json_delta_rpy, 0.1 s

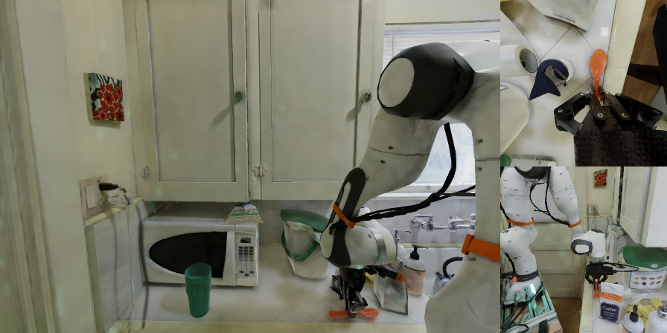R 342 -192 23, 0 0 -100, -87 50 0, 15. Camera 14 372 552, 85 -51 -11, -52 -86 -1

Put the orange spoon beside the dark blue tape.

{"arm": {"grip": 0.00}}
